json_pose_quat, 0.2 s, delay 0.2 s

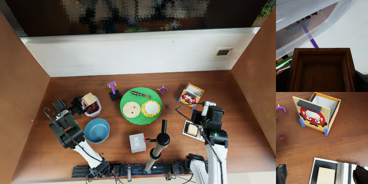R 242 -308 250, 72 -20 -67, -25 -97 1, 74. L 426 392 128, 75 -56 -34, 65 55 53, 70. Camera -106 41 1012, 55 0 -83, -3 -100 -2
{"right": {"position": [0.242, -0.308, 0.250], "rotation": [0.057, 0.906, -0.114, 0.403], "gripper": 0.074}, "left": {"position": [0.426, 0.392, 0.128], "rotation": [0.575, 0.475, 0.666, -0.012], "gripper": 0.070}}

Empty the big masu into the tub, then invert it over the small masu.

{"right": {"position": [0.242, -0.308, 0.249], "rotation": [0.056, 0.906, -0.115, 0.402], "gripper": 0.075}, "left": {"position": [0.425, 0.390, 0.129], "rotation": [0.590, 0.464, 0.659, -0.038], "gripper": 0.029}}
